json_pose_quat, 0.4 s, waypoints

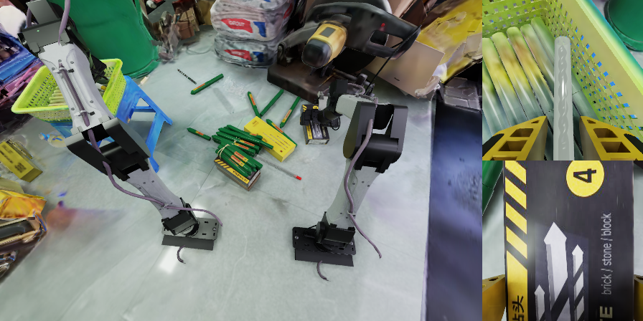R 496 -239 35, 41 13 -90, 8 -99 -11, 94. L 355 548 342, 33 60 -72, 93 -35 13, 26. Camera -83 3 712, 47 9 -88, 10 -99 -5
{"right": {"position": [0.496, -0.239, 0.035], "rotation": [0.063, -0.975, -0.025, -0.212], "gripper": 0.094}, "left": {"position": [0.355, 0.548, 0.342], "rotation": [0.157, -0.749, -0.548, -0.337], "gripper": 0.026}}

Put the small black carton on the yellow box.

{"right": {"position": [0.497, -0.236, 0.026], "rotation": [0.009, -0.978, -0.043, -0.204], "gripper": 0.077}, "left": {"position": [0.350, 0.551, 0.387], "rotation": [0.157, -0.722, -0.547, -0.395]}}
